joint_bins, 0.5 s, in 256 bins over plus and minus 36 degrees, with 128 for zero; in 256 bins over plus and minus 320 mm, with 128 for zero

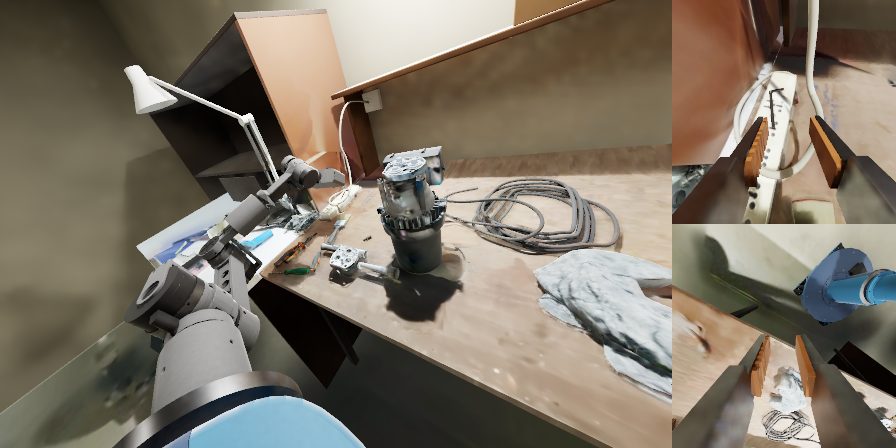R joints 72 63 -79 -47 -117 17, 369 -270 242, 0 0 -100, -73 68 0, 20. L joints -35 10 -78 -62 58 -32, 613 786 116, 66 41 -63, 50 -86 -4, 31. Base. Head 57 42. Camera 206 37 441, 35 79 -50, 77 -55 -32

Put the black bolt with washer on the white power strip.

128 128 128 128 128 128 73 105 133 127 108 158 150 115 128 128 128 128 128
